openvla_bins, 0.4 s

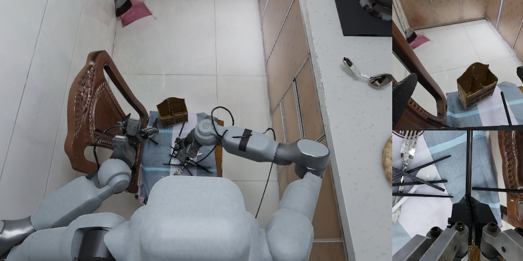R -96 85 1261, -47 22 85, -81 -49 -32, 5. L -198 -56 1063, 15 -63 76, 98 17 -5, 100. Camera 1379, 1 -38 -92

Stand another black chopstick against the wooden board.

89 102 123 83 114 207 0 128 128 128 128 128 128 255
